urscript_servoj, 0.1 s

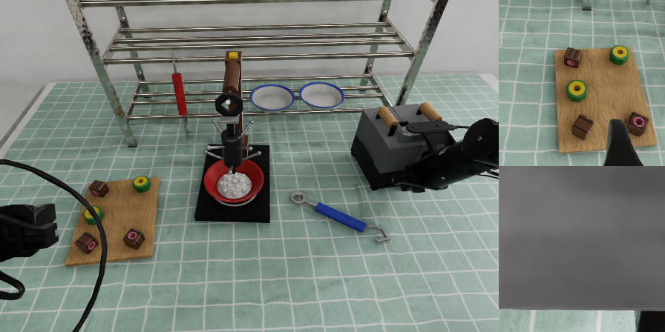R joints -3 105 -58 14 23 -23, 403 -305 40, 43 5 -90, 12 -99 0, 17. L joints -1 36 -32 -1 35 -1, 228 290 215, 79 -1 -61, -1 -100 0, 34. Camera 0 29 528, 69 -2 -72, -3 -100 -1
servoj([-0.0532, 1.8396, -1.0072, 0.2477, 0.4015, -0.3976]) # right
rq_move(211) # right
servoj([-0.0108, 0.6365, -0.5590, -0.0261, 0.6151, -0.0213]) # left
rq_move(167) # left

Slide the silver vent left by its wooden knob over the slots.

servoj([-0.0169, 1.8321, -0.9973, 0.2061, 0.3969, -0.3249]) # right
rq_move(217) # right
rq_move(165) # left
